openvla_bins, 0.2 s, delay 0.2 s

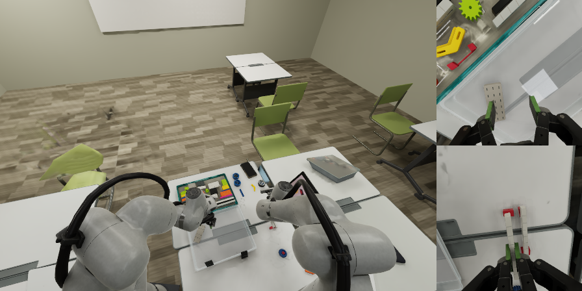R 308 431 1089, -2 71 71, 96 -19 21, 8. L -70 457 1041, 11 72 68, 95 11 -28, 60. Camera 1137, 1 -70 -71

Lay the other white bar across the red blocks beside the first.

128 128 128 128 128 128 0 121 133 128 129 125 133 173
